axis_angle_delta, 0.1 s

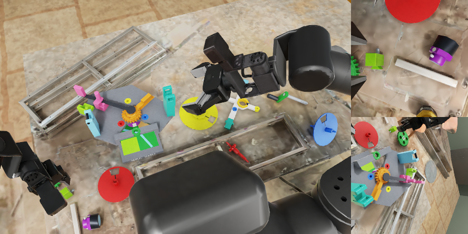R 387 -123 327, 45 69 -57, 84 -55 0, 106. L 349 301 90, 0 0 -100, -34 94 0, 46. Camera 12 44 877, 48 -18 -86, -35 -94 0

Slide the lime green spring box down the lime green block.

right rotation: 0.40 0.87 -0.29 0.1; gripper: 10.7
left position: -0.1 -0.2 -1.7; rotation: 0.70 0.09 -0.71 1.4; gripper: 4.6
